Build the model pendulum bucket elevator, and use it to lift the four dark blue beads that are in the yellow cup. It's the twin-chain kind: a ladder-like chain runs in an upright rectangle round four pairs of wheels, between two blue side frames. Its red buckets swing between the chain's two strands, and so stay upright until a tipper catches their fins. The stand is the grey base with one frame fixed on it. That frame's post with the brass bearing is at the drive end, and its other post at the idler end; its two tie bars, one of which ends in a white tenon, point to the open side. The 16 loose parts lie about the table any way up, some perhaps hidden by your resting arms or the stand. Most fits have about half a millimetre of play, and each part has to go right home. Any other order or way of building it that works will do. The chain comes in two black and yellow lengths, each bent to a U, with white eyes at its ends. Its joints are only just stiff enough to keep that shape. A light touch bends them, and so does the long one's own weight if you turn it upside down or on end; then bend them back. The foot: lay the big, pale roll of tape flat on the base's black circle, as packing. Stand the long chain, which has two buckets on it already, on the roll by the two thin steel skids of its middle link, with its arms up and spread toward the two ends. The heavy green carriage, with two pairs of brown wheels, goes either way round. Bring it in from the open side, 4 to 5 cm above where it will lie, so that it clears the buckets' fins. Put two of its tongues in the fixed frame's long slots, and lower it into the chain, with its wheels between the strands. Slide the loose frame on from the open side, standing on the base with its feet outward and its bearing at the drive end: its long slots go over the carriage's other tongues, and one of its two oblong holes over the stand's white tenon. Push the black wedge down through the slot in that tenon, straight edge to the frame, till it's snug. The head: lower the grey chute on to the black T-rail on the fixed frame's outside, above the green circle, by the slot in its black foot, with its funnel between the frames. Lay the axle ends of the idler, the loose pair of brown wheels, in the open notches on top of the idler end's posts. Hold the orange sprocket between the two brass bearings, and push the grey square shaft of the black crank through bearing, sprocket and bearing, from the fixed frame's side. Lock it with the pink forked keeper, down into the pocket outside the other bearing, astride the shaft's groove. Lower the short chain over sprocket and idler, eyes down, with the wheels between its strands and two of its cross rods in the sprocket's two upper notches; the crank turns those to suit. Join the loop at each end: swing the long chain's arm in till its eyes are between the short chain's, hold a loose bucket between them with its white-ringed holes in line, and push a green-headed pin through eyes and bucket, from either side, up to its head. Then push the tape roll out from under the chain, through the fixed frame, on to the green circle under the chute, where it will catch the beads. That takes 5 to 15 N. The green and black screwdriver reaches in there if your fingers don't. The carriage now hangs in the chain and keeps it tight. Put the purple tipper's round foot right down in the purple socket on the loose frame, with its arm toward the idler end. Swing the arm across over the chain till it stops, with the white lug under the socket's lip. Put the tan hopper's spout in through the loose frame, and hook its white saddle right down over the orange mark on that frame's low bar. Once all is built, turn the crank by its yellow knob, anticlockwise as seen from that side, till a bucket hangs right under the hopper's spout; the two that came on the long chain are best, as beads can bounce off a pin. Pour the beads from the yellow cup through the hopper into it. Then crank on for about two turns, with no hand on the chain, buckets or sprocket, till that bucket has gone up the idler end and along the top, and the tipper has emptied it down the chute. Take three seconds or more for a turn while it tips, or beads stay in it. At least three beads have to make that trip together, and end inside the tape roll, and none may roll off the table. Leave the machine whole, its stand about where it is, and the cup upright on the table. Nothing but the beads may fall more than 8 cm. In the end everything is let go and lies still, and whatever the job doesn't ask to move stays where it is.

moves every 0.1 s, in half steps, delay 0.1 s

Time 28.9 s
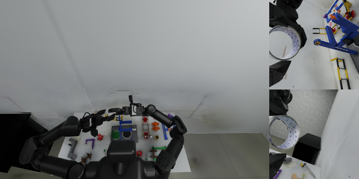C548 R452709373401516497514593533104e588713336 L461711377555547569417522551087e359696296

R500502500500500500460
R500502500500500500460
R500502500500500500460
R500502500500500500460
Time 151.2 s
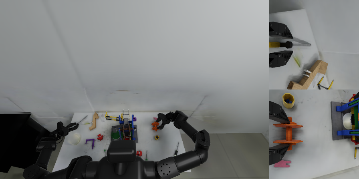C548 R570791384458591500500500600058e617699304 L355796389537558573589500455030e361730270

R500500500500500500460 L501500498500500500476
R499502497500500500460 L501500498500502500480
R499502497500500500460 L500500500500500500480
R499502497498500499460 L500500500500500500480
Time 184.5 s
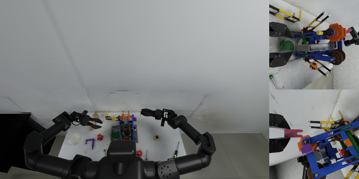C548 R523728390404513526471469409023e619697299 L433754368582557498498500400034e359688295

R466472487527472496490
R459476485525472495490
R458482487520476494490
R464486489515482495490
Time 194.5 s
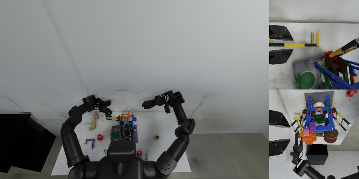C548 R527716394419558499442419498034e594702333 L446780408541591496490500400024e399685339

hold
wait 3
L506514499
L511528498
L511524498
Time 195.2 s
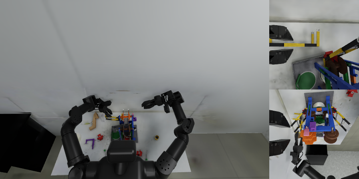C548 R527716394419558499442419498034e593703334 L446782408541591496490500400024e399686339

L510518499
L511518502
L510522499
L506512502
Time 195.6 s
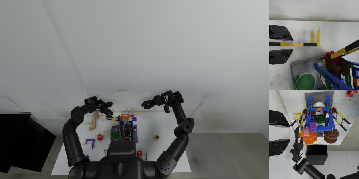C548 R527716394419558499442419498034e593703334 L448786407541591496490500400024e400688340

L506510502
L506510502
L507512500
L506510502
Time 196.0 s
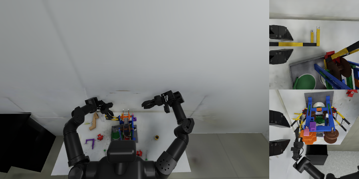C548 R527716394419558499442419498034e593703334 L449788407541591496490500400024e401690341

L506512502
L506510502
L504506501
hold
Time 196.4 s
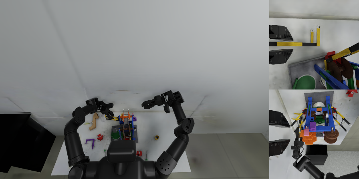C548 R527716394419558499442419498034e593703334 L450791407541591496490500400024e402691341

hold
hold
L502500501502500501476
L502500501502500501476
L499498502499500502484
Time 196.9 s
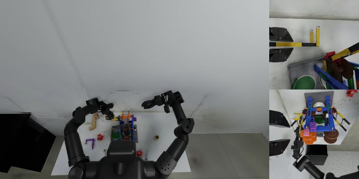C548 R527716394419558499442419498034e593703334 L451791407541591496490500400014e402691342

L498498503500498500489
L499500502500498500489
L498500499500500500489
hold
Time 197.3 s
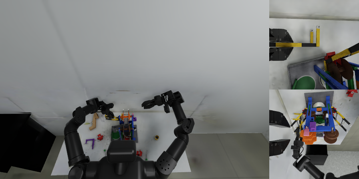C548 R527716394419558499442419498034e593703334 L450791407540591496491500400012e402691342

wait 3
L500474500
L500448500
L500430500498498499490
L499430494496494495490
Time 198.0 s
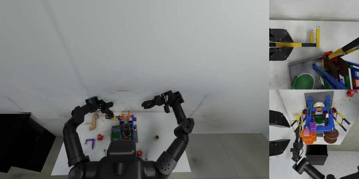C548 R527716394419558499442419498034e593703334 L450784407540591496490500400012e400687340

L493416481489486488490
L488402471483480482490
L486396467481476478490
L487398465479476477490
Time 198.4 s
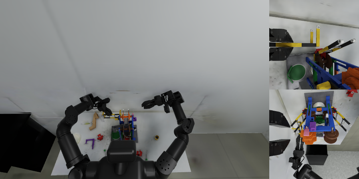C548 R527716394419558499442419498034e593703334 L448767403549587492501490400012e394679335

L487402465480476480490
L487402465480476480490e448478449
L485402464478476479490e447484446
L490398465479474477490
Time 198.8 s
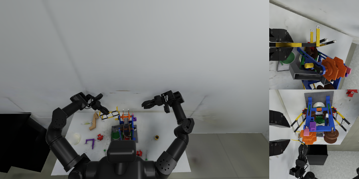C548 R527716394419558499442419498034e593703334 L444748395563577489517473405012e384673325

L490398465481476478490
L486400462481476478490
L484402463479476477490
L483402465478476479490
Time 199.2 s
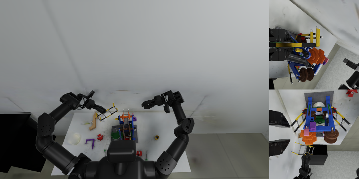C548 R527716394419558499442419498034e593703334 L442728388577563492527456415012e376669314

L483402465480474480490
L484402463480474480490
L487408465481476478490
L490414467481476478490
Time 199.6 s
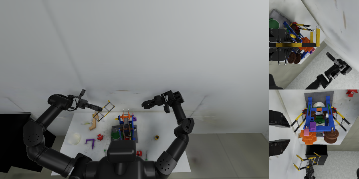C548 R527716394419558499442419498034e593703334 L439708381587549498533438429012e369668303

L510444471478476479490
L529468474478476479490
L550500475478478479490e468550469
L560514477478480479490e468562469
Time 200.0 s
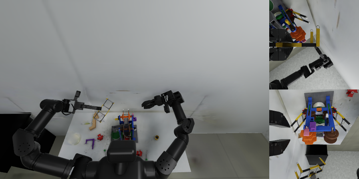C548 R527716394419558499442419498034e593703334 L442698376593535508534423446012e364672295

L567522475477480477490
L570526477477478477490
L569526476478480476490
L572522473478480476490
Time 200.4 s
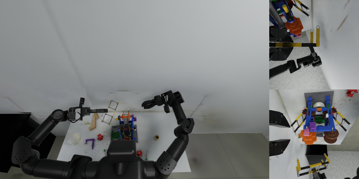C548 R527716394419558499442419498034e593703334 L455701373596521520527411464012e358686288

L572522473478480476490
L575520470478482476490
L546512478485490486490
L542516480486492488490
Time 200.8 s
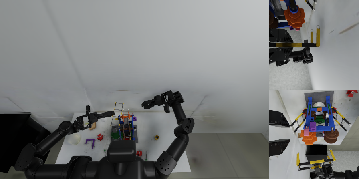C548 R527716394419558499442419498034e593703334 L467704371594510532517403480012e355702282

L543514490485486486490
L548520479485488486490
L528512483491494492490
L523510487492496495490
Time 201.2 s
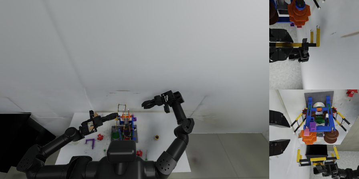C548 R527716394419558499442419498034e593703334 L475707369592505540509401490012e355707281

L522510493491494492490
L526512486491496492490
L522512488492496495490
L518510490494498498490
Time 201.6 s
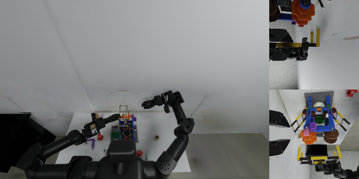C548 R527716394419558499442419498034e593703334 L478707367590501543504400495012e355704282

L515508491495498497490
L513508494495496497490
L514510493495498497490
L514508493495498497490
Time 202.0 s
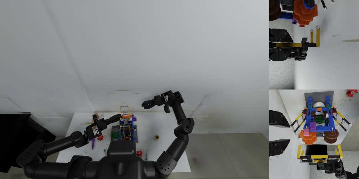C548 R527716394419558499442419498034e593703334 L481709366589500546501400498012e356698285

L509506494
L506502494
hold
hold
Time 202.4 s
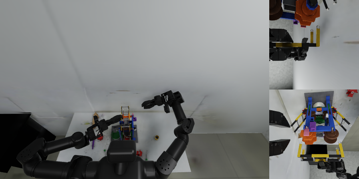C548 R527716394419558499442419498034e593703334 L483709366588500547500400500012e356694287

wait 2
L501518498
L501534498
L500548500498502499490
L501550503
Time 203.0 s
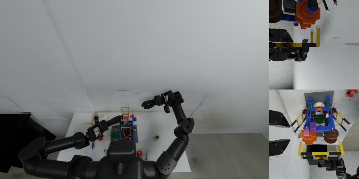C548 R527716394419558499442419498034e593703334 L483713365588499547499400499012e357693289

L502534501e502512511
L500526500e499520504
L500524500
L500528500
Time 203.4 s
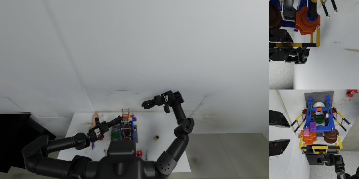C548 R527716394419558499442419498034e593703334 L483719366589499546499400500012e358694292

L500518500
L500514500
L500514500501500498490e501512506
L500516500e499516504
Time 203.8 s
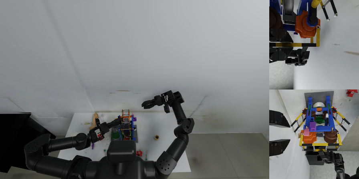C548 R527716394419558499442419498034e593703334 L483722366589499546499400500012e358693294

L499516502
L500514500
L500514500
L500510500
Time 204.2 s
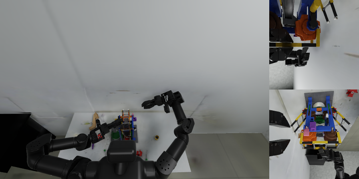C548 R527716394419558499442419498034e593703334 L483725366589498546498400500012e358695295

L500506500
hold
hold
hold
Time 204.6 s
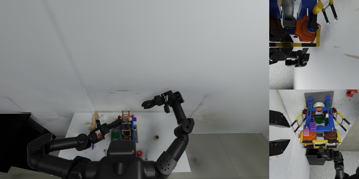C548 R527716394419558499442419498034e593703334 L483726366589498546498400500012e359695296

hold
hold
hold
hold
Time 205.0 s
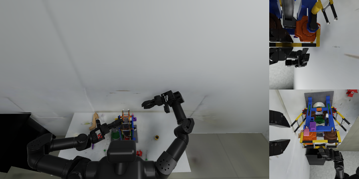C548 R527716394419558499442419498034e593703334 L483726366589498546498400500012e359695296

hold
hold
hold
hold
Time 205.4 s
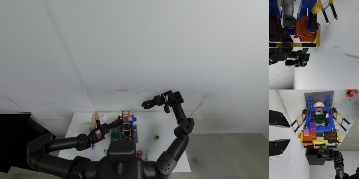C548 R527716394419558499442419498034e593703334 L483726366589498546498400500012e359695296

hold
hold
hold
hold
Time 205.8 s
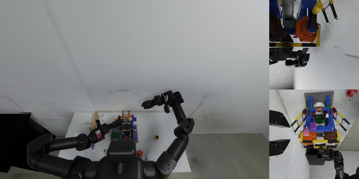C548 R527716394419558499442419498034e593703334 L483726366589498546498400500012e359695296

hold
hold
hold
hold
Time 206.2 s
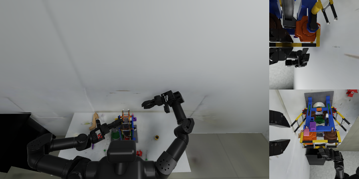C548 R527716394419558499442419498034e593703334 L483726366589498546498400500012e359695296

hold
L502502501
L501506503
L501510503
L502510501
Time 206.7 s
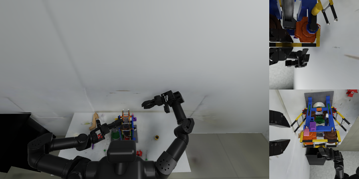C548 R527716394419558499442419498034e593703334 L483727366589498546498400500012e359694297

L500510500
L500510500e500512500
L500512500e499512502
L500510500
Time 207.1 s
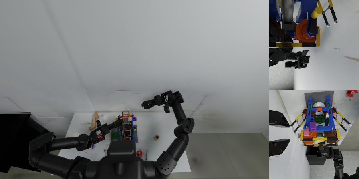C548 R527716394419558499442419498034e593703334 L483730366589498546498400499012e359695298

L500510500
L502510501
L502510501
L502504501
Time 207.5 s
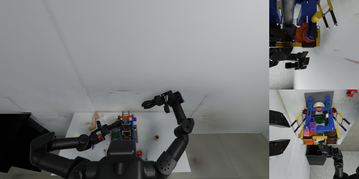C548 R527716394419558499442419498034e593703334 L483732366589498546498400500012e360696299

hold
hold
hold
R500500500499500502466 L500502500500500500540
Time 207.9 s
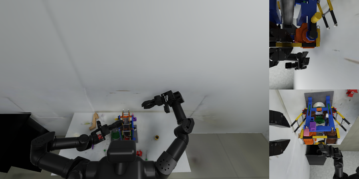C548 R527716394419558499442419498034e593703334 L483732366589498546498400499012e360696300

R500500500499500502466 L500502500500500500540
R500502500500500500475 L500500500500500500536
R499502502500500500494 L500498500500500500518
L500498500500500500506
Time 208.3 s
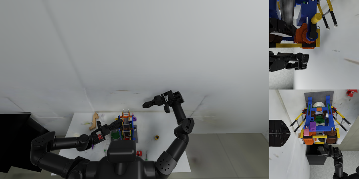C548 R527716394418558499442418499000e593703334 L483732366589498546498400500049e360696300

hold
hold
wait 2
R480520506499512502500 L485500490
R458540513499522504500 L469502482
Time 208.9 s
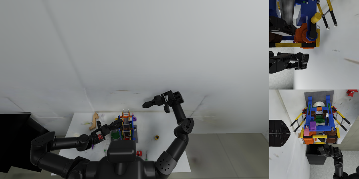C548 R526717395418557500443418500000e594703333 L483732366589498546498400499052e360697298

R465540510499522504500 L467502485
R461540508499522504500 L464504486501500498500
R455544511499524504500 L461506484503502499500
R460542507499520504500 L462508489
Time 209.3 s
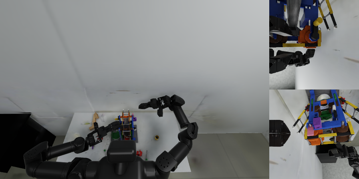C548 R517725398417555514446416510000e601708326 L477733361589498545498400499052e356705283

R465548510500516507500 L461516484510504499500
R467554517501516510500 L460528474519510500500
R469558518498514511500 L457540474517510504500
R474558521497510512500e489544495 L478542464516512505500
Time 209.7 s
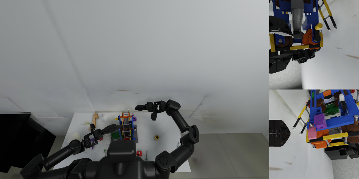C548 R511734401417550523452414516000e605712321 L471736357591495540498400492052e357717269

R476562530497508515500e478550505 L496542455516514505500
R477562531498508518500 L507542449513514506500
R480560530499508516500 L512542446513514506500
R480560530499508516500 L516542443516514505500
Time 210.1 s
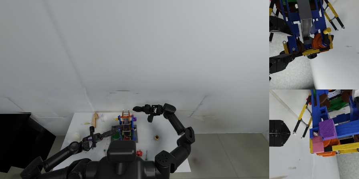C548 R505746407414542528462409519000e601721321 L469743348595495531501402479052e357718266

R480560530497508515500 L516542446513514506500
R489536517497504508500 L517540444513514506500
R497512505 L517538444516514505500e502510497
R501498503 L515534448514512504500e504514493
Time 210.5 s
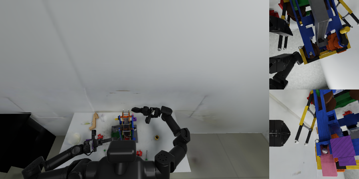C548 R502756412412535532471407522000e596727323 L472752335598497519503406467052e357718267

R501496503 L508520469508506503500
R499496502 L508516477506506502500
R499496502 L509518472508508503500
L508518474508506503500
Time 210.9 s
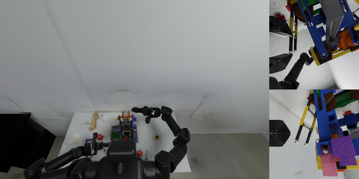C548 R502756412412535532471407522000e596727323 L474756329599498513503408461052e357720267

L505514482506504502500
L505510484504504501500
L503508488
L503508488502504501500
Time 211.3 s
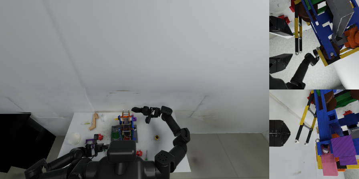C548 R502756412412534532472407522000e596727323 L476760324600499509503410456052e358721266

L503508488503504502500
L502508489
L502506489503502499500
L502504489
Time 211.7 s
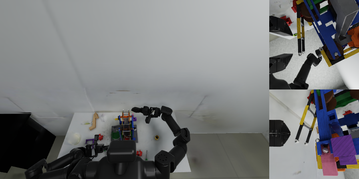C548 R502756412412534532472407522000e596727323 L477761322600500507504411454052e358722266

L501502496
hold
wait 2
R481506507 L522502500
R462514514 L542502501
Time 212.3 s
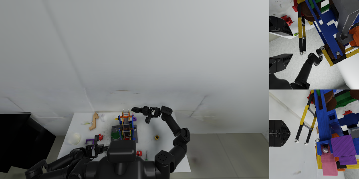C548 R501756412412534532471407522000e596727323 L477762322600500507503411454052e359724265

R460512507 L553496504
R469510499 L553494506
R485502483 L533488515491500499500
R495498471 L513482523481500500500
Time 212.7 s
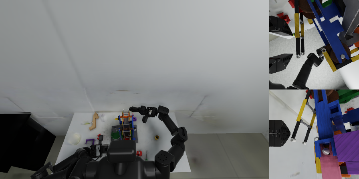C548 R495757413412534532472406521000e593729325 L487762323600500507503411455052e363734264

R505494467 L500482529478502500500
R505494467 L497486529477502499500
R503500478 L497494519487500501500
R502502479 L499496516490500501500
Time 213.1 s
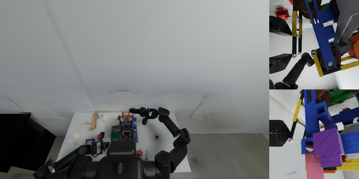C548 R495755408412534532472406521000e597729321 L487758327600500507502405469052e364736268

R503500478 L498494518486500500500
R504498476 L498494521486500500500
R504502486 L500496512493500500500
R502502489 L499498509494500498500
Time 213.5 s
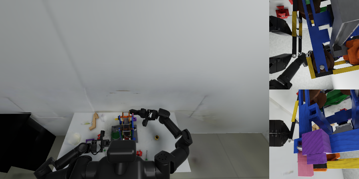C548 R495754404412534532472407521000e600728318 L487757331600500507502402478052e364737270

R502502489 L498498511491500499500
R503500485 L498498513490500501500
R504502486 L500496512490500501500
R503500485 L500496512491500499500
